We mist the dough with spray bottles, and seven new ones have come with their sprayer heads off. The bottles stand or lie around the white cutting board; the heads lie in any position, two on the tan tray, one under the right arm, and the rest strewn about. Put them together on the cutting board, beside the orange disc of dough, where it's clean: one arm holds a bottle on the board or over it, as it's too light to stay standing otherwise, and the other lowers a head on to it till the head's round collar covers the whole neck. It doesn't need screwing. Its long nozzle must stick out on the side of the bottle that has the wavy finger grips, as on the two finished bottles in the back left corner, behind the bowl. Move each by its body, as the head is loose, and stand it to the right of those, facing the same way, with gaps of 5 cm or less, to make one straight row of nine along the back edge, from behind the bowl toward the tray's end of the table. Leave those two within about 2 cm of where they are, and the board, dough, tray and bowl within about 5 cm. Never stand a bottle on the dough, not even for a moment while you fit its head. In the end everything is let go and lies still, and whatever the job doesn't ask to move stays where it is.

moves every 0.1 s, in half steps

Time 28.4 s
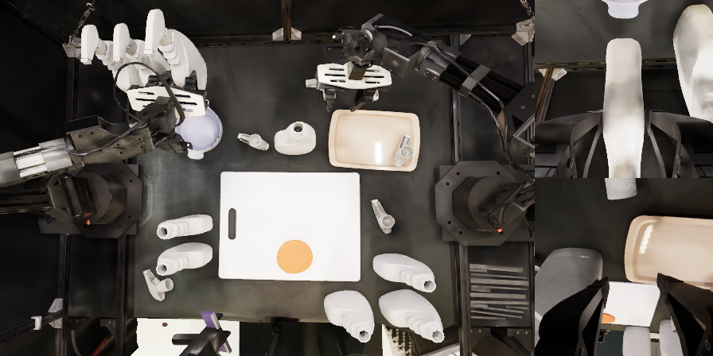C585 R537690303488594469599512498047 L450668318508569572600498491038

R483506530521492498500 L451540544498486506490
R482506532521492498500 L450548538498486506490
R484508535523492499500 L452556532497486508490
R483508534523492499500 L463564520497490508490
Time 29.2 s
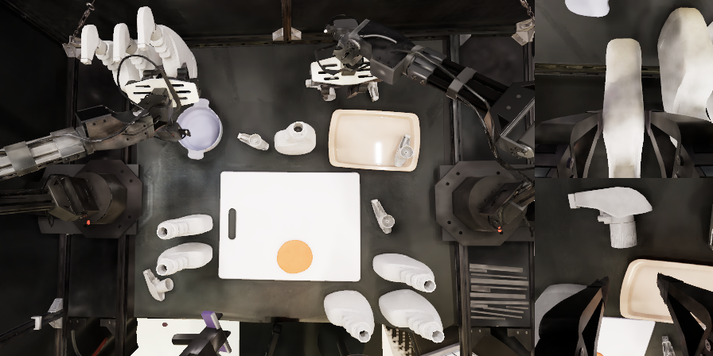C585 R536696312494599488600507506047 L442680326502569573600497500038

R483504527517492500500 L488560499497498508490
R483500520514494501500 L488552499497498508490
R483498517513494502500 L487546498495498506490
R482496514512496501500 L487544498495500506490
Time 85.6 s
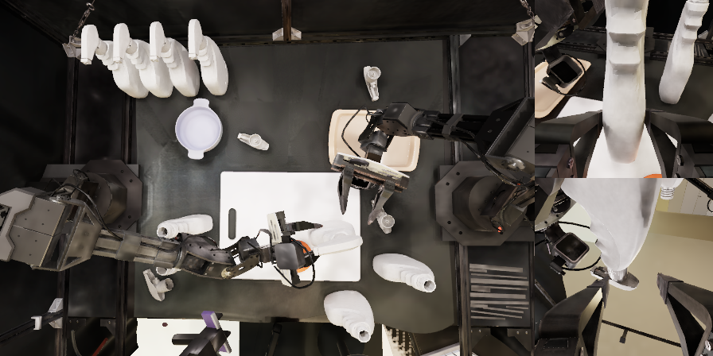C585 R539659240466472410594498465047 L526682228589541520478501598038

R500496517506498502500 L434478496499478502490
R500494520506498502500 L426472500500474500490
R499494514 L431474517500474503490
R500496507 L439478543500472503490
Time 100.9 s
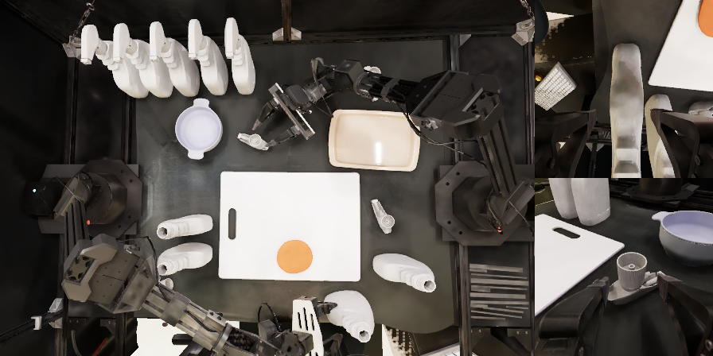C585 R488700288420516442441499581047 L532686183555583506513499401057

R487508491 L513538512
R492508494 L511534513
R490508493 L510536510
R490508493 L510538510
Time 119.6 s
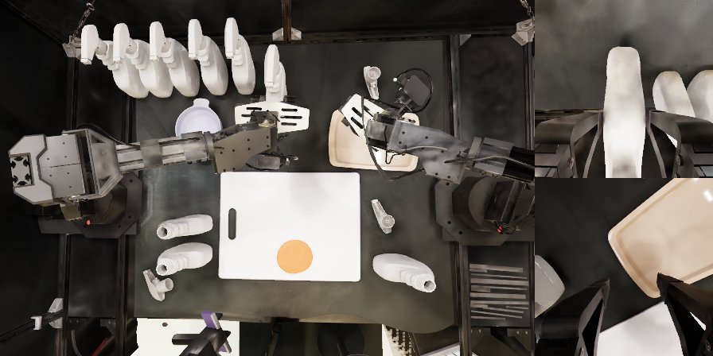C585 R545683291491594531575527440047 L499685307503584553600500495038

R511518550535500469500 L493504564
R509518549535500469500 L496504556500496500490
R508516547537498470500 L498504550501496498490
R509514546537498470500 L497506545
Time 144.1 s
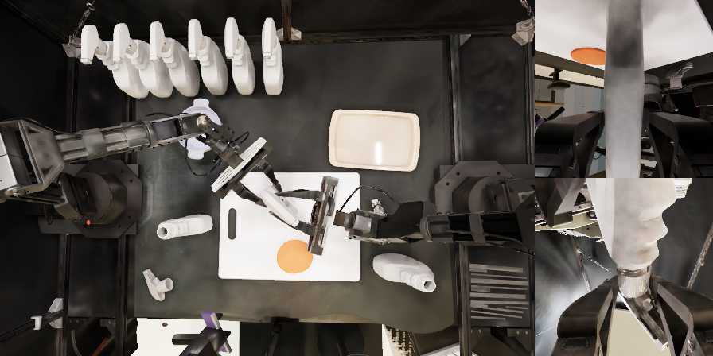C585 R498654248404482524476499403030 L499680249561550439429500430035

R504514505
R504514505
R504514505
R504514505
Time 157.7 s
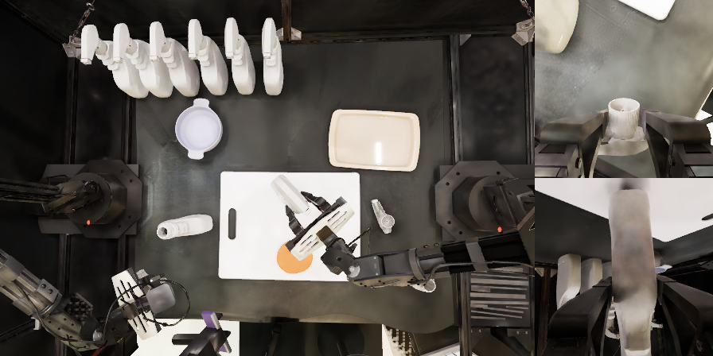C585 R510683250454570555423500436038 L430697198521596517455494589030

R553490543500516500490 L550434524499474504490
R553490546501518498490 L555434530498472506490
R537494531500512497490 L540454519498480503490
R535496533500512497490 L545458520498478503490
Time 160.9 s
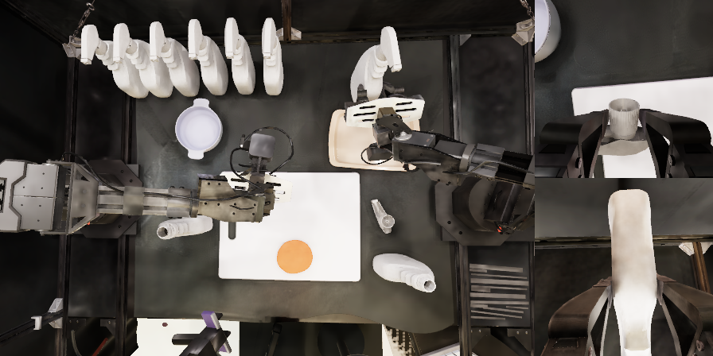C585 R552681313494571570400499493038 L487692260491596526401488511030

R496510529 L523510564502482494490
R497510525 L520510564503484492490
R497512525500502500490 L520512568503484492490
R498516530 L519516583503480492490
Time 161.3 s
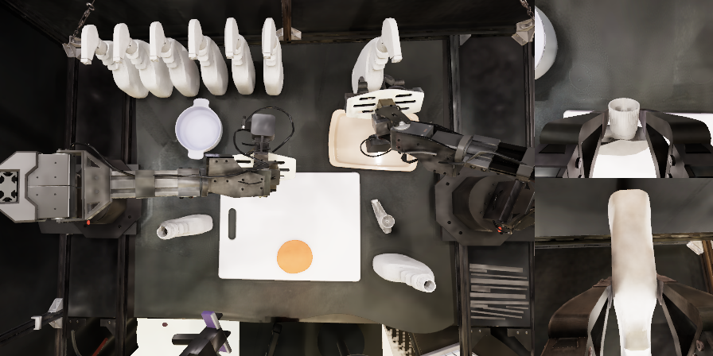C585 R553683318496571570400499495038 L489696273490596527401489502030

R496512522498504499490 L515510565502484494490
R496512519 L510510564502484494490
R496514519500504500490 L510512569501484491490
R499516522 L509516580503482492490
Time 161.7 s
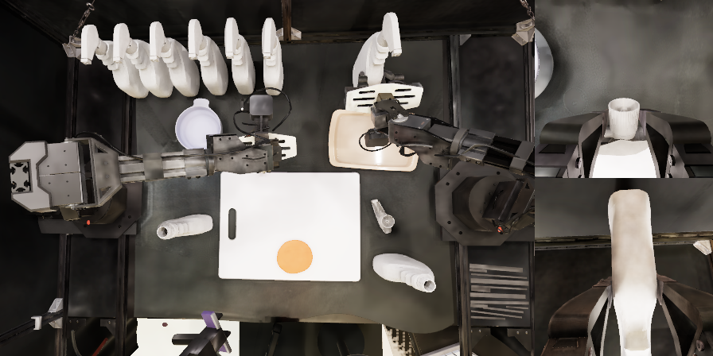C585 R554685322498571570400499498038 L489700284489596526401491493030

R497512518 L506510566503484492490
R495514514 L506508556503486492490
R496518509500502497490 L508510547502488494490
R496518509 L506510546502490494490
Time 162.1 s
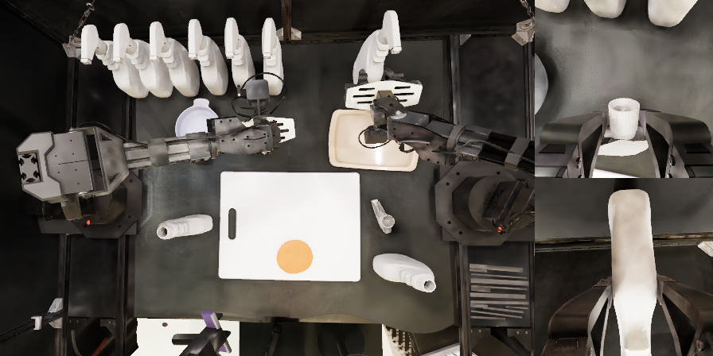C585 R554686323499571570400499499038 L489704292489596526401492487030

R496516509 L504506545502490494490
R496512509 L505500534504492495490
R494514505 L508504523504494495490
R495514504 L509506514504496495490
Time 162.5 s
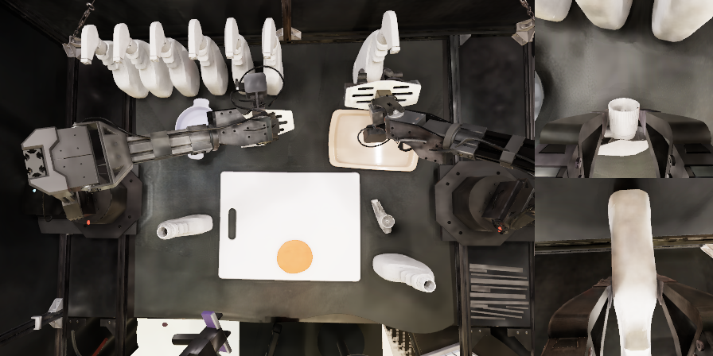C585 R554688324499571571400500499038 L488706296489596526401493484030

R494516501 L510508510
R496518502 L506510509
R499520502 L504510508
R498522499 L503512507
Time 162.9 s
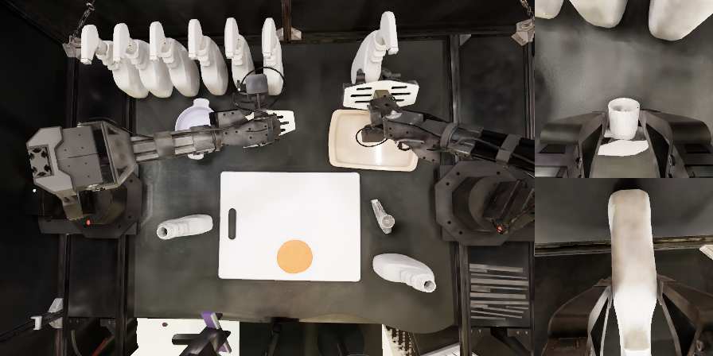C585 R554689325499571571400499499038 L489709296490596527401494484030

R498520499 L500510507
R500516500 L501502508
R501514498 L501498508
R501512498 L501496508
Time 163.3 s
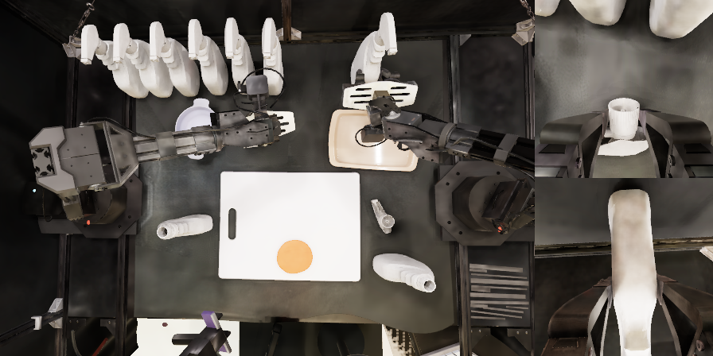C585 R554690325499571571400499499038 L489710296490596527401494484030

R501512498 L501496508
R501512498 L503498507
R500510497 L500498507
R498506499 L501496506
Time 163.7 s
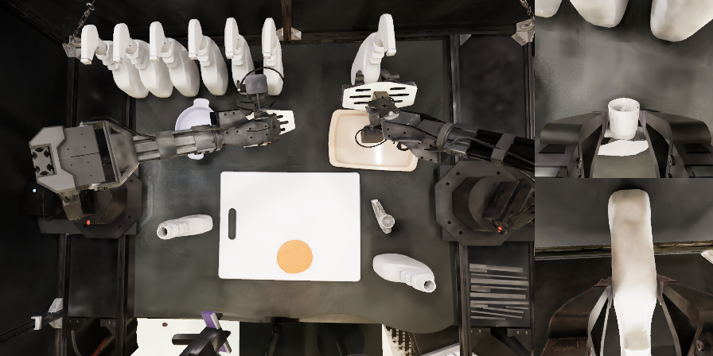C585 R554691324499571570400500499038 L489710297490596527402494483030

hold
L503498500
L502498501
L503498500
L502498501500500500519
L502498501498500499518
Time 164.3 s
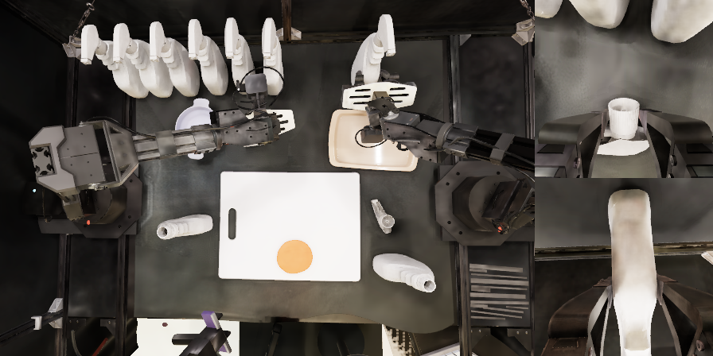C585 R554691324500571570400500499038 L489710297490596527402495483038

L502498501500500500516
hold
hold
hold
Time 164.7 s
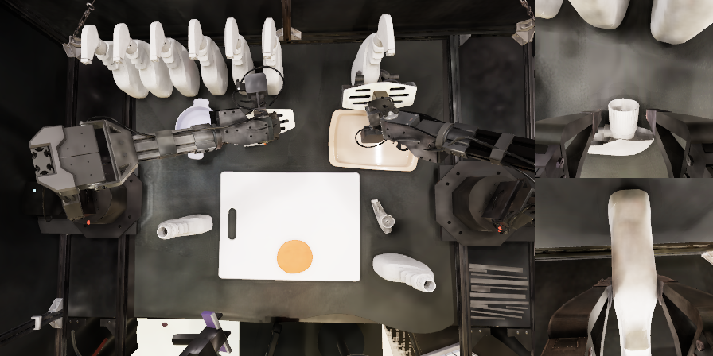C585 R554691324500571570400500499038 L489709297490596527402495482047

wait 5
L502480494
L504460488
R502500501500500500514 L514442473502506497510
R502500501500500500512 L525430462505512494510
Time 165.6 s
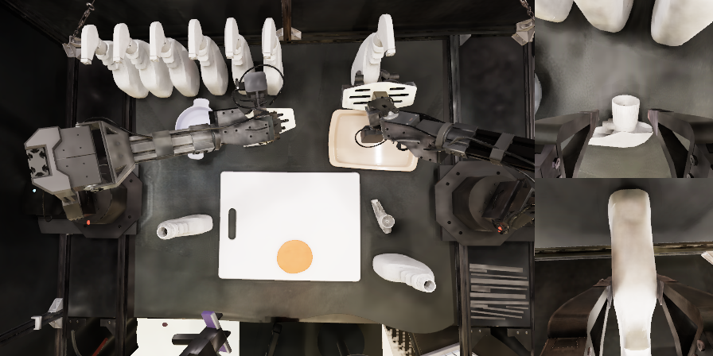C585 R554691324500571570400500499044 L489704296489596528402494482054

R500498500500500500511 L542438446513522489505
L550448438519530487500
L542466449515526489500
R501488486 L540472448517526487500
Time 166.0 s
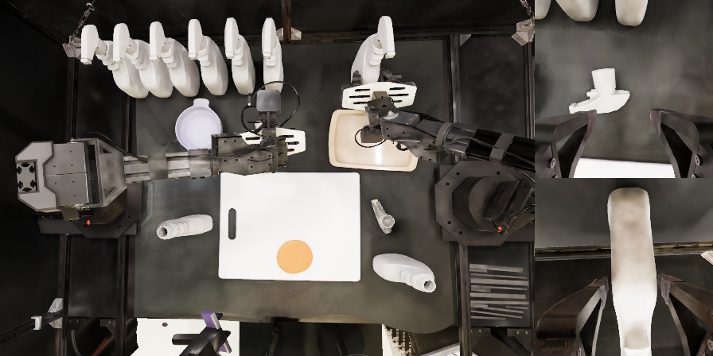C585 R554691324500571570400500499050 L497698287499593537400500497056

R500474473 L540474445519526487500
R500472473 L532478452515522489500
R499472464 L535480441517526487500
R499468460 L538482441519528487500
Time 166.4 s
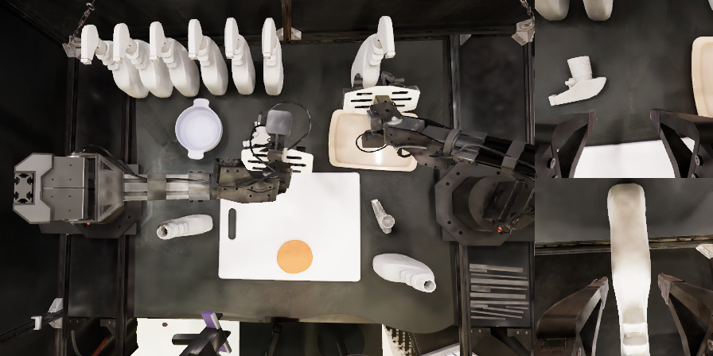C585 R553687321499571570400499500050 L503695279510589544401506510056

R500472466 L531484451517522487500
R478482469493500500500 L533484440517526487500
R456490473487500501500 L537484438518528486500
R455494477487500501500 L532486449517524487500
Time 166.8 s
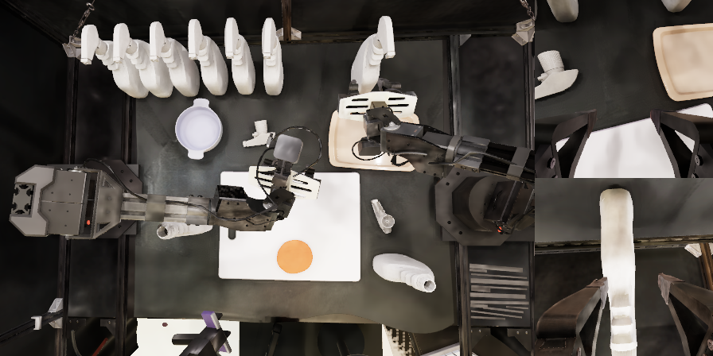C585 R549682315499574567400499500050 L511692269526582552405513527056

R444500479486498499500 L532490442515524489500
R431504480482498497500 L534492443517526487500
R432504481484498498500 L532500449515524489500
R429508483484496498500 L535500441517526487500
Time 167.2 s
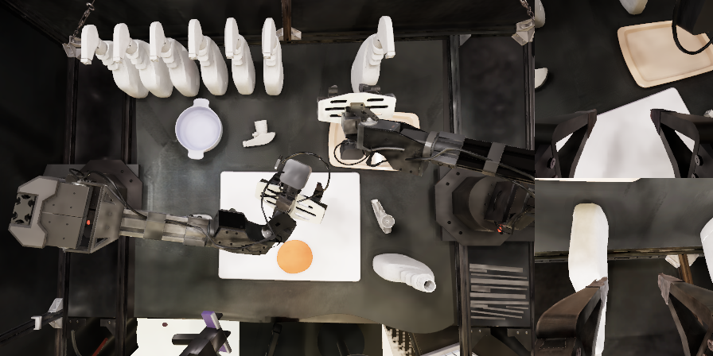C585 R540683313500579561400500499050 L517690261538575554410518539056

R424512482484494498500 L536502440517528487500
R430512484484494498500 L532502446514526488500
R430512481484494498500 L532502442514526488500
R424516482483494500500 L535502444517526487500
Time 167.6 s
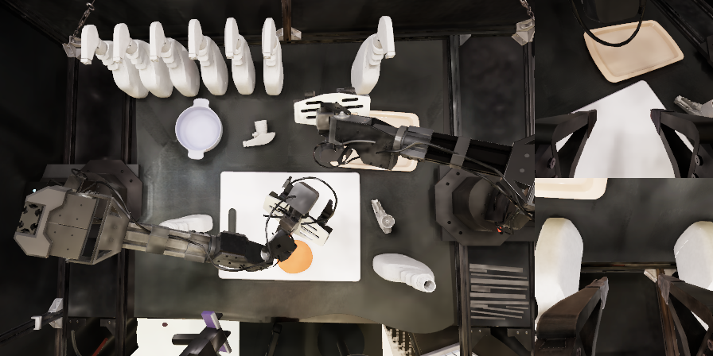C585 R526685310499585552400502495050 L525689251554565554419522555056

R432516481484494501500 L533502447515526489500
R429516478486492502500 L537500443515528486500
R426518476484492501500 L543496440516530485500
R438516477487492501500 L535498449514526488500
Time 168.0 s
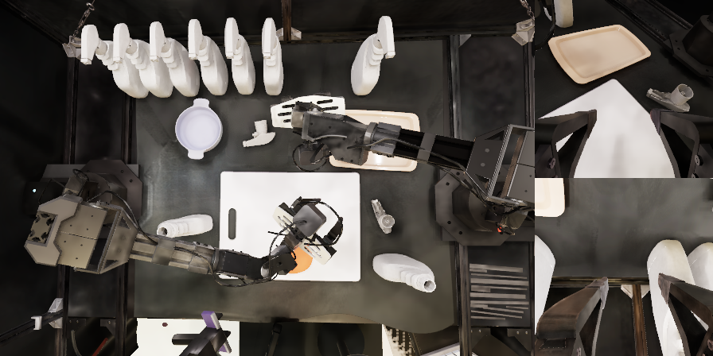C585 R514689308497589545400502491050 L532688242567555550431523569056

R439514475488494503500 L539492442513528485500
R434516472486494502500 L549488436515532483500
R449512475489494502500 L538490448512526487500
R458510472490494503500 L538488444512528487500
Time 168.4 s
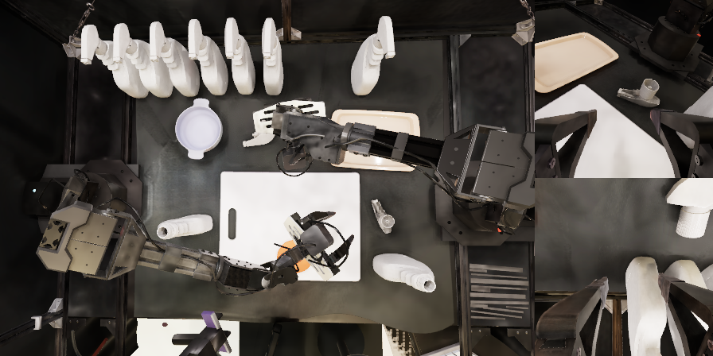C585 R505693304496592538401501487050 L539687234579545542445522580056

R462506475492496504500 L546484437515534483500
R472502480495496504500 L535488451511526488500
R471502479495496504500 L533488447514528488500
R466504475493496503500 L539486439515534486500
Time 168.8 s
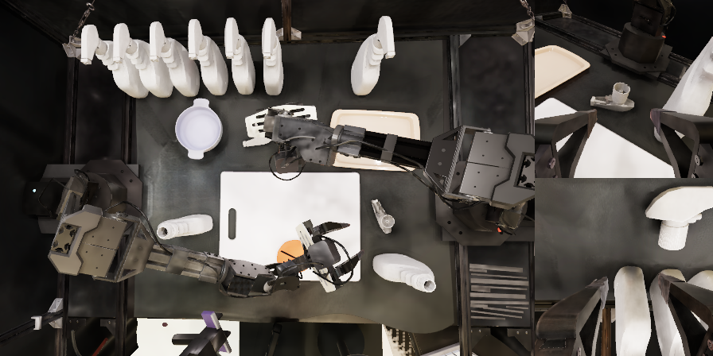C585 R500695302494594535401499486050 L545686226588536531461520590056

R461506472492496504500 L544486433518538486500
R466504473492496504500 L537486438519536487500
R472500477495496504500 L528488454516528492500
R478498479496496502500 L523488462515524493500
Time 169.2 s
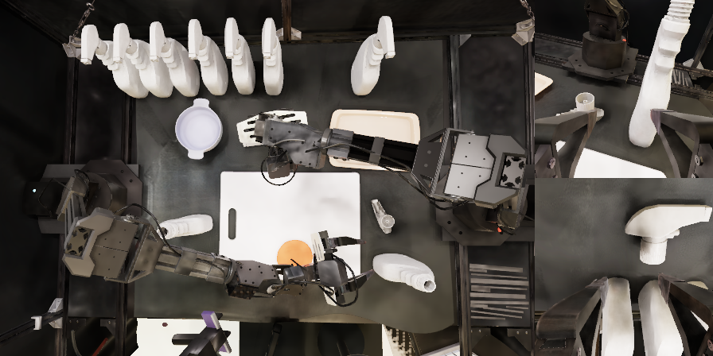C585 R495697298493595531401498484050 L552685216595528515481512597056

R481496482 L519488467512522494500
R483496483496498502500 L519488474510520493500
R483494483 L517488483509516494500
R488492486 L512490494508508496500
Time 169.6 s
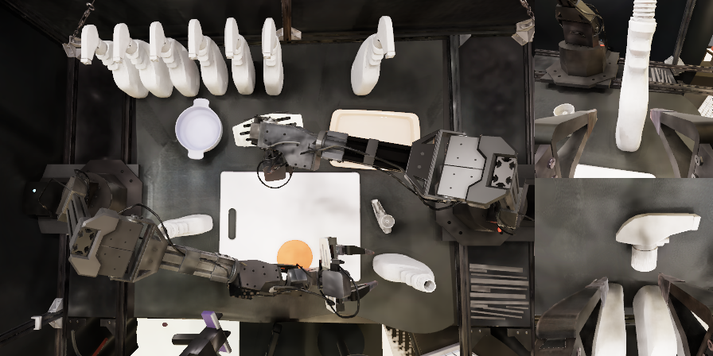C585 R493698297493595530401498484050 L554684211597525506492506600056

R488492486498498503500 L511490495507506497500
R485494484495498504500 L509488494505508496500
R483494483495498504500 L510490493508510496500
R484494481 L511490495508510496500
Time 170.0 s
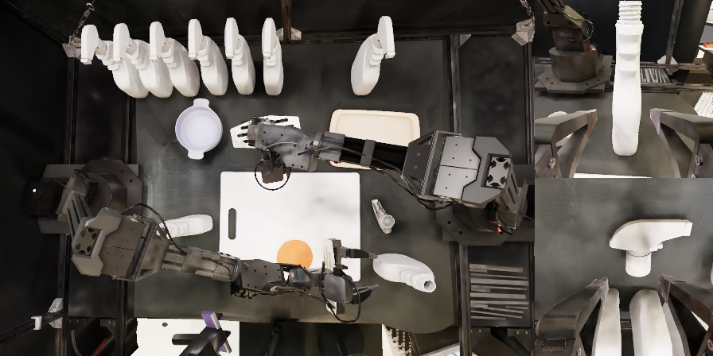C585 R491699295492596528401497484050 L555683209597523501499501600056

R486492485 L508490499504506498500
R489490487 L506490502
R493488490 L505492504
R496488492 L503492502
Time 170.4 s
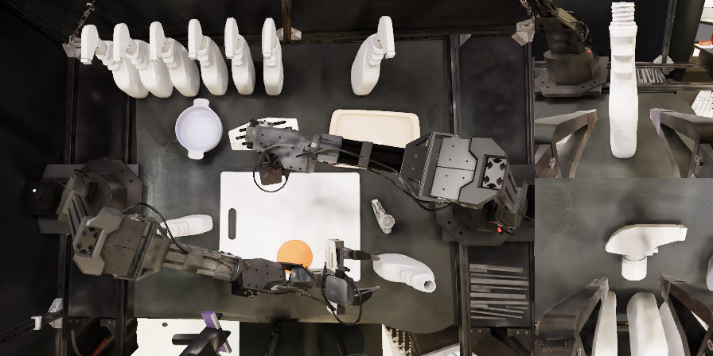C585 R490700294492596527402497483050 L556683208597523499501499600056

R495488494 L502492504
R495488494 L503492507
R495490496 L502492504
R498490499 L502492504
